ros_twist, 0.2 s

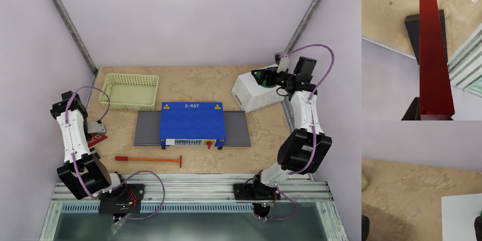R 459 -323 292, 78 50 -39, 41 -87 -28, 88. L 178 455 182, -7 33 -94, -89 -45 -9, 5. Camera -166 25 949, 50 1 -87, 0 -100 -1

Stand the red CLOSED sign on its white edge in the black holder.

right_twist: {linear: {x: 0.000, y: 0.000, z: 0.000}, angular: {x: 0.00, y: 0.00, z: 0.00}}
right_gripper: {position: 0.088}
left_twist: {linear: {x: -0.015, y: 0.063, z: -0.017}, angular: {x: 0.19, y: 0.20, z: 0.29}}
left_gripper: {position: 0.000}
